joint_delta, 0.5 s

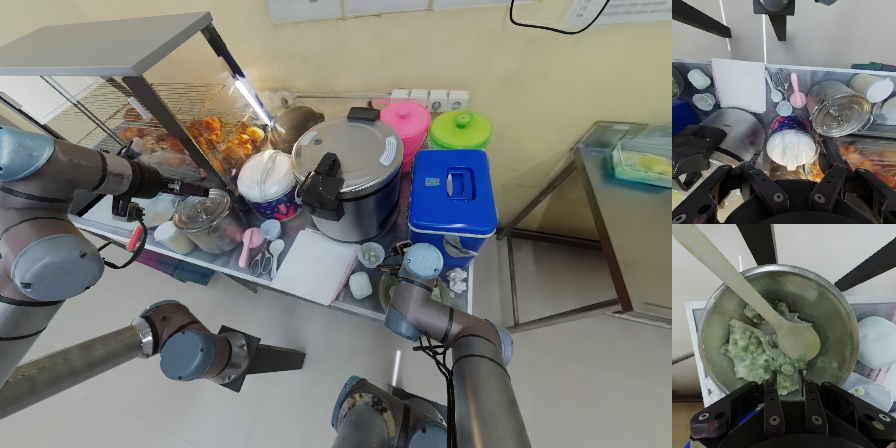R joints 81 -99 142 -143 -90 -5, 386 -231 84, 18 -2 -98, 4 100 -2, 34. L joints 73 -127 112 -103 -81 -16, 372 378 432, 50 2 -87, -3 100 0, 88. Camera 122 -164 847, 47 27 -84, 29 -95 -14

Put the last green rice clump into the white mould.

R502549516437500499501
